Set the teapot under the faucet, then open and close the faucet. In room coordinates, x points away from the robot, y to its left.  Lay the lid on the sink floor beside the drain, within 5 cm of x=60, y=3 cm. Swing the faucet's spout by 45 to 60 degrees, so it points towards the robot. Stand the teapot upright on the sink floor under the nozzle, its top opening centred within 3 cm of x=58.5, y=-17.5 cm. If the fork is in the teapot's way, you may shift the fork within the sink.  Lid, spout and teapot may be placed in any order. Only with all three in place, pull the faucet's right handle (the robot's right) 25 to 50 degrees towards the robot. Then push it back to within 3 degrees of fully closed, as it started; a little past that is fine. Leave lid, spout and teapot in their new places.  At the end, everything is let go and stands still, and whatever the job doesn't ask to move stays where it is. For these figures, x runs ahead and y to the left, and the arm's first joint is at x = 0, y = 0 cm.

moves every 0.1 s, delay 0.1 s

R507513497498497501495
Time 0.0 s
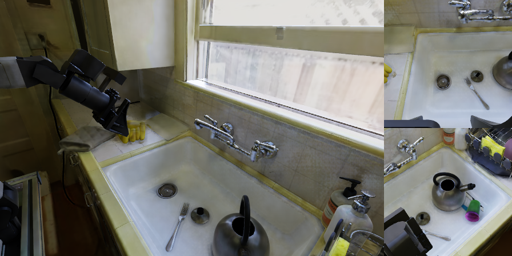C527 R447577384556568547564501424073

R514526495496495502495
R518533493494494503500
R518547494492492506496
R517554495491489507495
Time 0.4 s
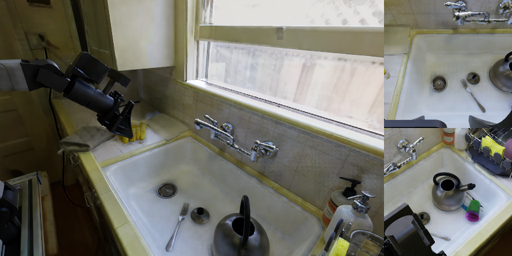C527 R452579382556568547565499424066

R518556494491488507500
R511542496493490505505
R512540497494490505493
R513541496494489504493
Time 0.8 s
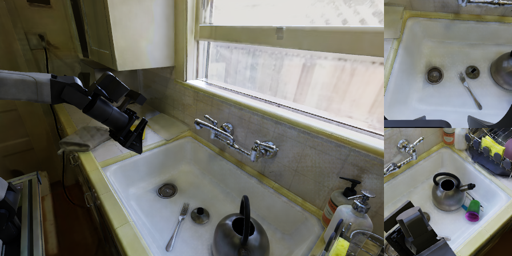C527 R458592379549575545570497429061

R518549493493489506500
R511543493494491506500
R509544494494491506496
R510543494494490505500
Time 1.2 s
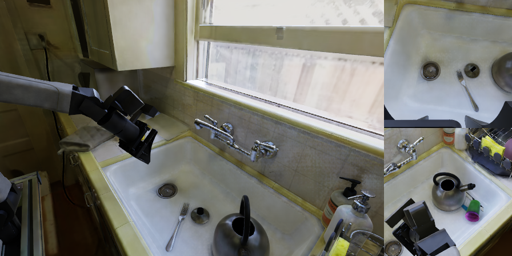C527 R464601377544579544575495434055

R515549493493489506500
R510542493494492506500
R511540493494491505495
R514536495495490504495
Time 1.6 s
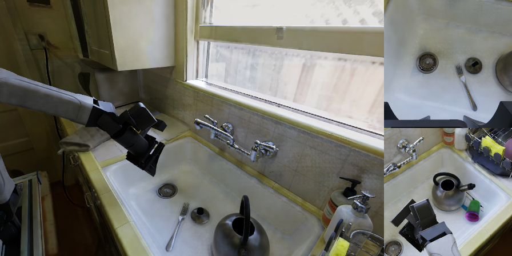C527 R468613375536583542580495440050

R520542494494489504500
R515534495496492504500
R514534494496492503495
R516534495496491503495
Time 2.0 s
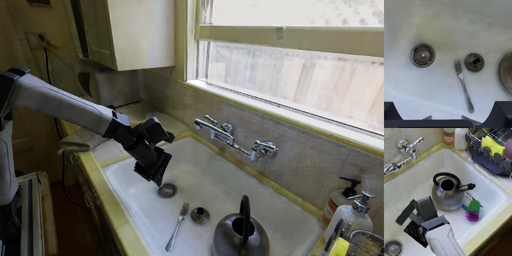C527 R472623372530587539584495446044

R521540494495490504500
R515534494496492504500
R512535493495491505500
R513536493495491505500
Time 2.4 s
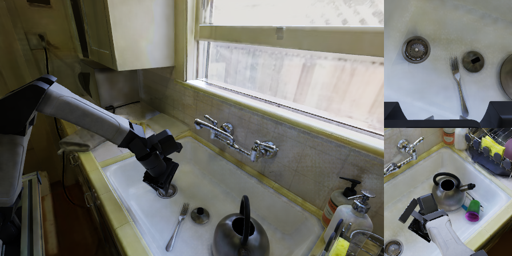C527 R478631371526589537587495451039

R518543492494490505500
R507537491495492506500
R504539489494492507500
R505537490494492507500
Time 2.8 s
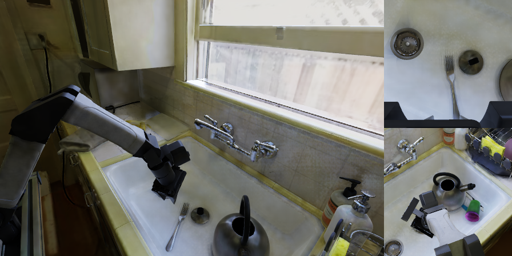C527 R485641369522591535591494459039

R510538491494492506500
R506538489494493507500
R497530488495495507500
R495526489495496507500
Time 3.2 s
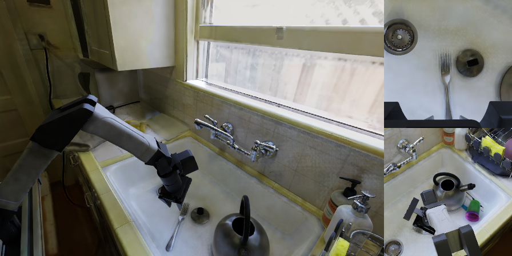C527 R490649368518593533593494465039

R495524490495496506500
R498524491495496506500
R496525490495497506500
R494524489495497507500
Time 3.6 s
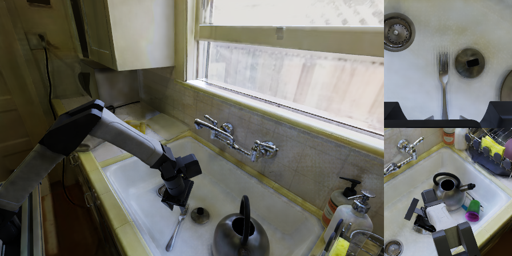C527 R493652368516593532595494468039

R493524488495498507500
R493523489495498506500
R493523489495498506500
R491520490496498506500
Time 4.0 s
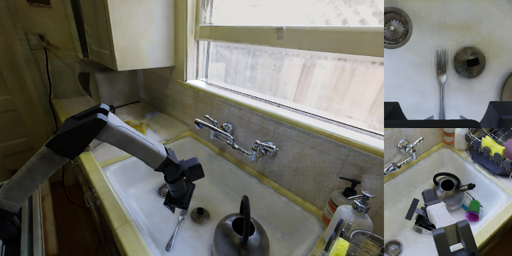C527 R494655367515594530595495470039

R491518491497499506500
R490516491497500506500
R490516491497500506500
R490516492497500505500
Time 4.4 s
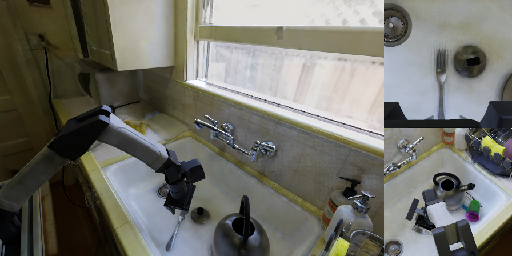C527 R494655367514594530596495471039

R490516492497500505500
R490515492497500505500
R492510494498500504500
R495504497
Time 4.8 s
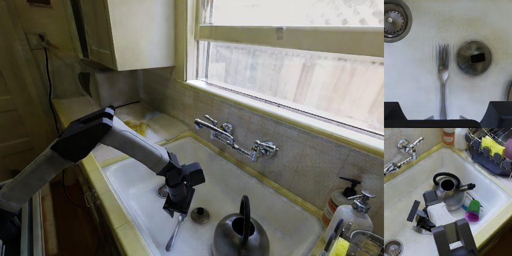C527 R492659365510595528596498471039

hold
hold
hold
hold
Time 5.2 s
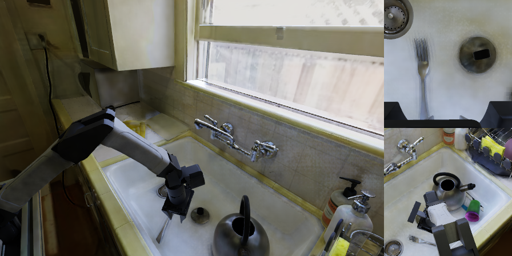C527 R491660364509596527596499471039

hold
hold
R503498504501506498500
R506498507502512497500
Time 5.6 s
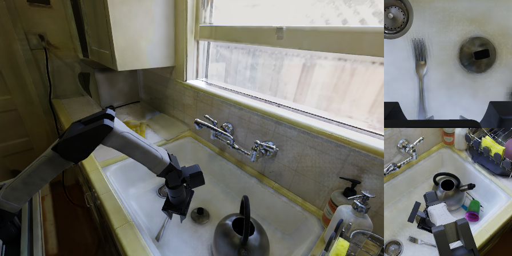C527 R491660364509596527596499471039

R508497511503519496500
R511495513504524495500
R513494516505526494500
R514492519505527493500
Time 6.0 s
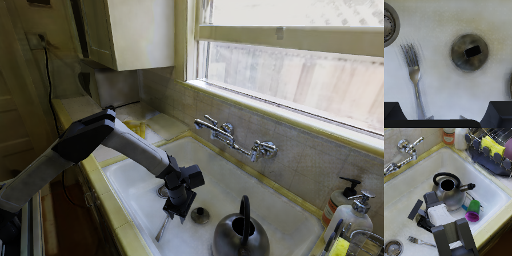C527 R492661365514595526591498458039

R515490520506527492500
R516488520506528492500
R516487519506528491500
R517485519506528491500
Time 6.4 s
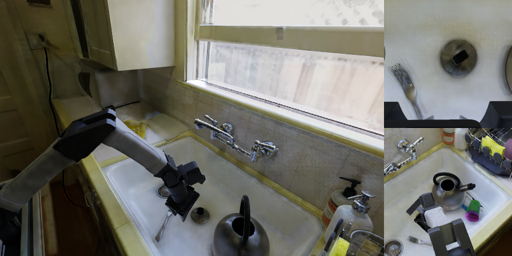C527 R495662369525594524576496435039

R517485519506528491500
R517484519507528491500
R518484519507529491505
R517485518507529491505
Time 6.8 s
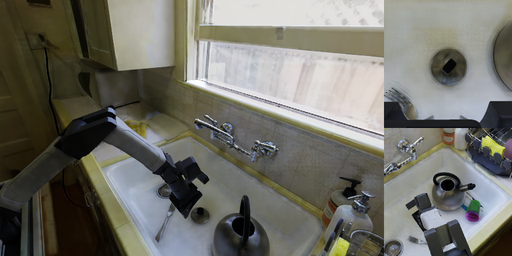C527 R498661373536592518557494418040

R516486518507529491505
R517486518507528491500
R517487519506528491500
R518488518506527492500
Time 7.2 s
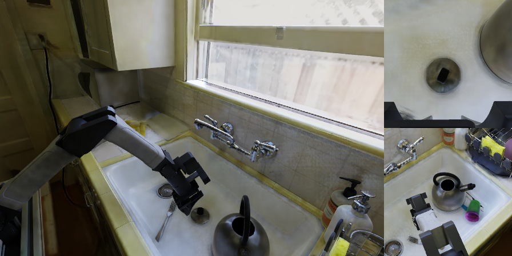C527 R501660376545589510534494406044

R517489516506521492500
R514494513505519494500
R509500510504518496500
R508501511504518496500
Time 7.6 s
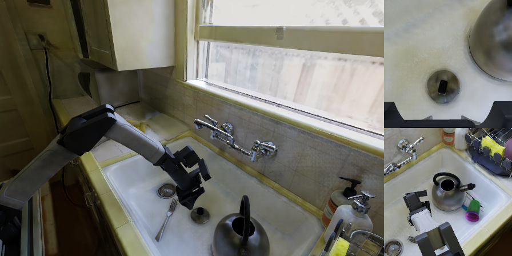C527 R504657380552585505516496401044

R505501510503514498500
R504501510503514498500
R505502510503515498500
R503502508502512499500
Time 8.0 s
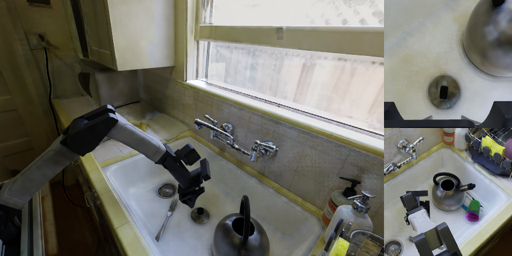C527 R507656382555583498500498400044

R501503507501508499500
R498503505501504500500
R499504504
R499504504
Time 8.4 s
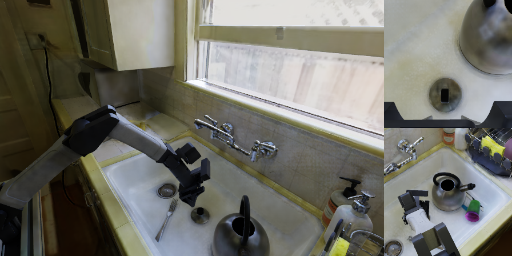C527 R508656382556582495493499400044

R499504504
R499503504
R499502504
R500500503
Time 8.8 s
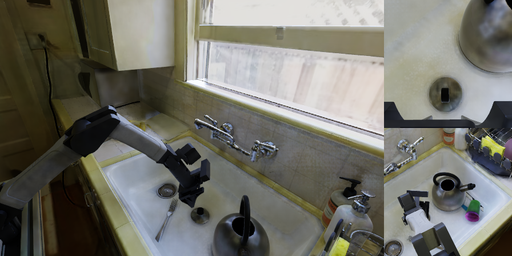C527 R508657383556583495492499400044

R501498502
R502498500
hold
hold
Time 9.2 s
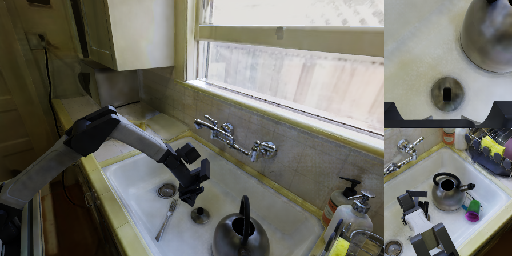C527 R508657384556583495492500400044

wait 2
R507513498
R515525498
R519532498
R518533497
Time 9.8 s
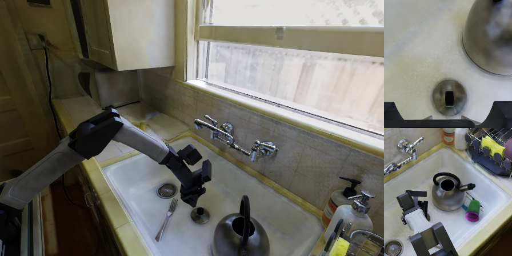C527 R509659385556582495492500400044

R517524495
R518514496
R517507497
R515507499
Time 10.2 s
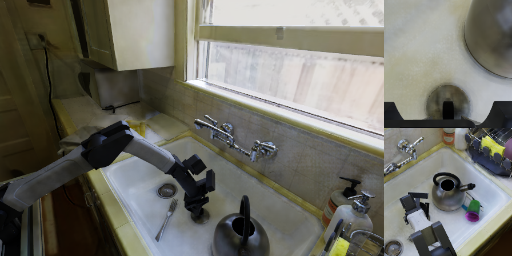C527 R514670384555583494491498400044

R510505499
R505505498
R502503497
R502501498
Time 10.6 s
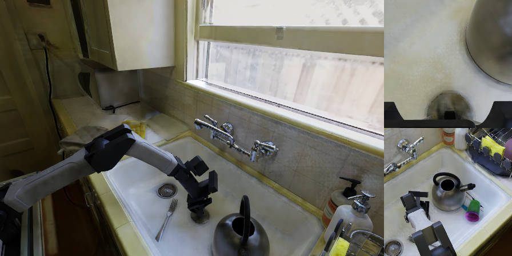C527 R516671384556582494491499400044

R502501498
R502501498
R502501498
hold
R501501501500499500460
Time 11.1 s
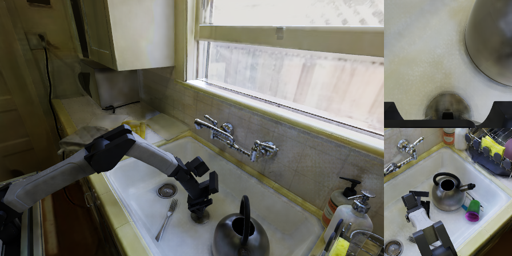C527 R517672383556583495492499400044

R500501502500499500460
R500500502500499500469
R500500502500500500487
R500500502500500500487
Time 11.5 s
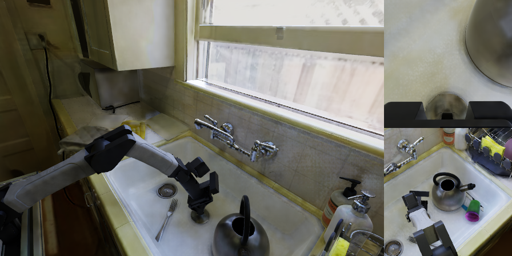C527 R517672383556583495492499400014

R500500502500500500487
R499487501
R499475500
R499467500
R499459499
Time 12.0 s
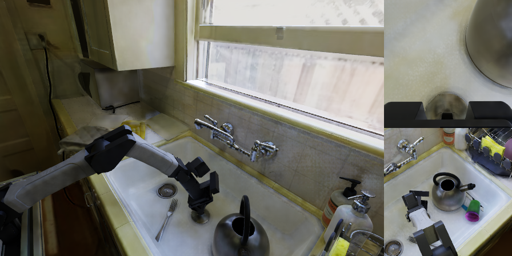C527 R517672383556583495492499400014

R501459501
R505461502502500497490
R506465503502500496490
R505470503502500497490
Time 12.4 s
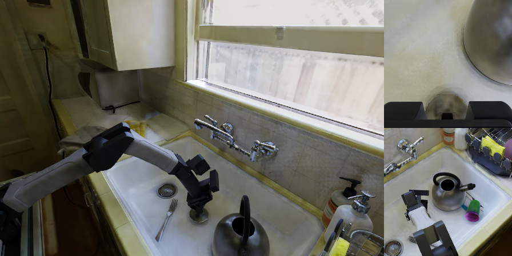C527 R515669382553584494493498400014

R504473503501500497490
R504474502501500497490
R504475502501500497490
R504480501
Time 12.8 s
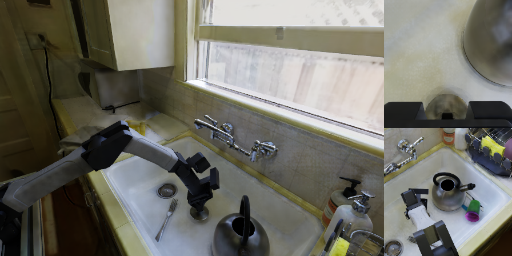C527 R516667383554584495493498400014

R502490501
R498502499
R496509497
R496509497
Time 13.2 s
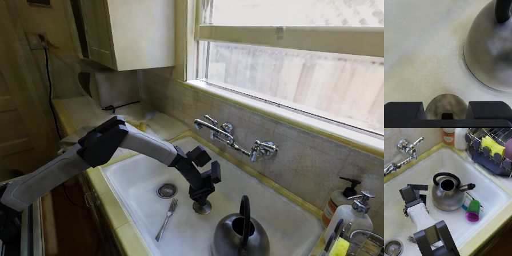C527 R518659384557582496493500400014

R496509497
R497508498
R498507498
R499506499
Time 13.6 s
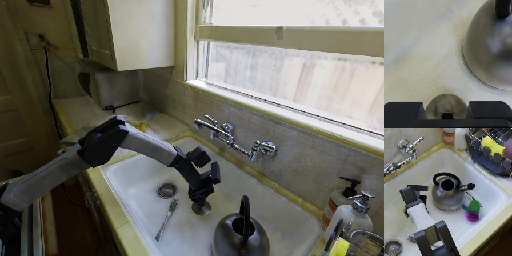C527 R517660383556583496493500400014

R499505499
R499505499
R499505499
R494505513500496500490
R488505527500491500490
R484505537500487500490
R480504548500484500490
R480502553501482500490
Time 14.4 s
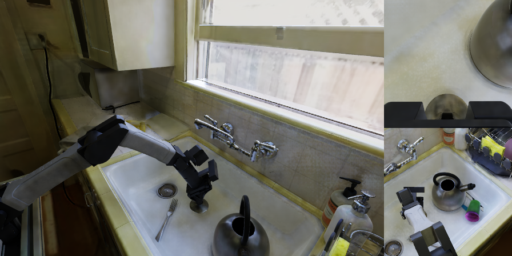C527 R514661388556583498499498400014

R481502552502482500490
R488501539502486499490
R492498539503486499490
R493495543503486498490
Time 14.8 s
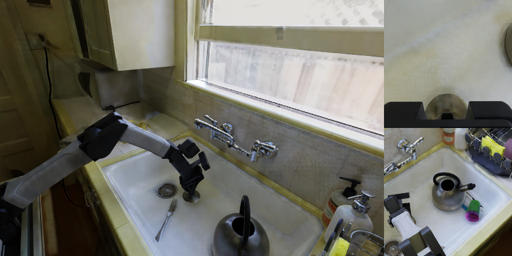C527 R507663401554584506516497401014

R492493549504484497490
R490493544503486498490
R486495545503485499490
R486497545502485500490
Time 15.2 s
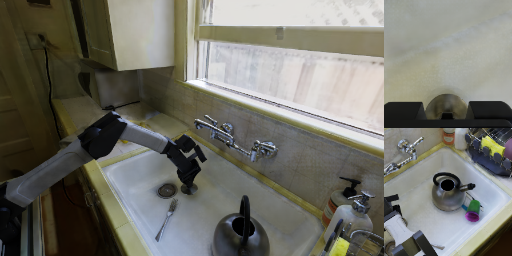C527 R504662413554583514529497404014

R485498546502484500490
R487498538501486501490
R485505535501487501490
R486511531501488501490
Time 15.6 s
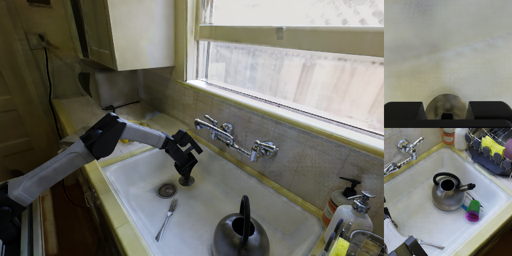C527 R500662425552582522542498409014

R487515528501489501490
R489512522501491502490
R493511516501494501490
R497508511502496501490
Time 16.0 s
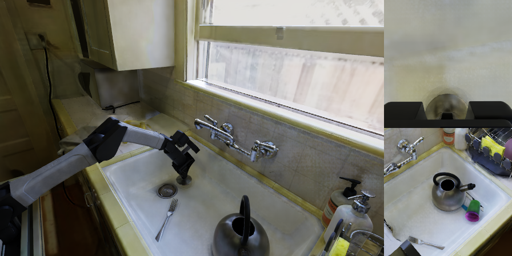C527 R497667431549583526550497413014

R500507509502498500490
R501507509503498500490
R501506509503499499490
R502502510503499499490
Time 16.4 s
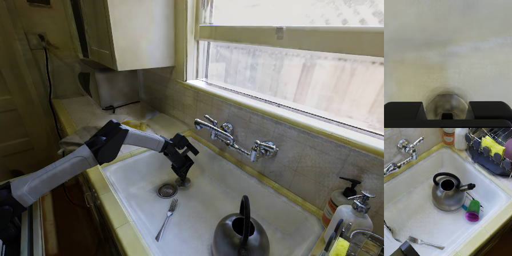C527 R496671431548584525551497414014

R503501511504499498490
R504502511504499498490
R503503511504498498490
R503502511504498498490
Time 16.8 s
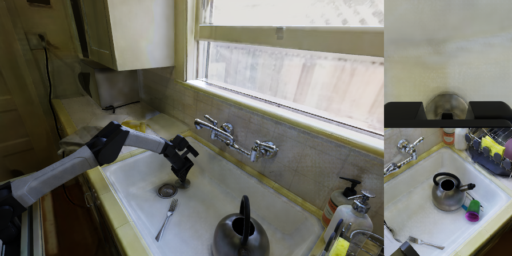C527 R496673431548584525551497414014

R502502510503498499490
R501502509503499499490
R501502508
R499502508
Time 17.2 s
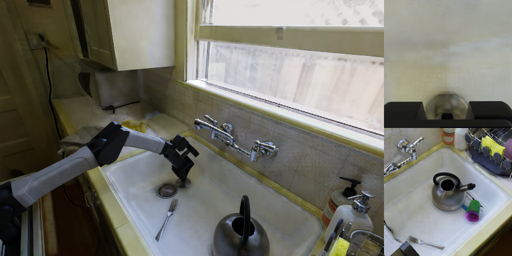C527 R497673432549583526551497414014

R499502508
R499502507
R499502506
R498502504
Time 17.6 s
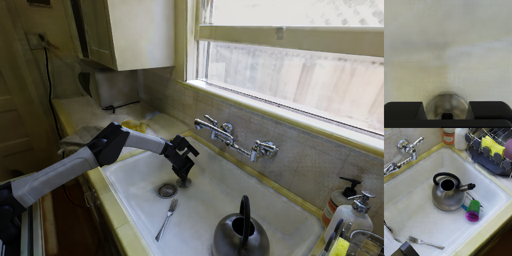C527 R497673432549583527551498414014

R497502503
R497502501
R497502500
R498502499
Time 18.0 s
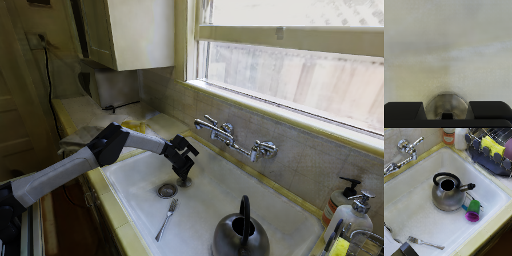C527 R497672434550582528551498414014

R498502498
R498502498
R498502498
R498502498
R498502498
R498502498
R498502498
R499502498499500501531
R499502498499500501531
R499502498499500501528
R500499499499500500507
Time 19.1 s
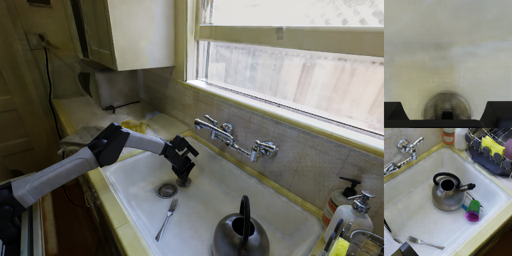C527 R497673434549582529552499414037

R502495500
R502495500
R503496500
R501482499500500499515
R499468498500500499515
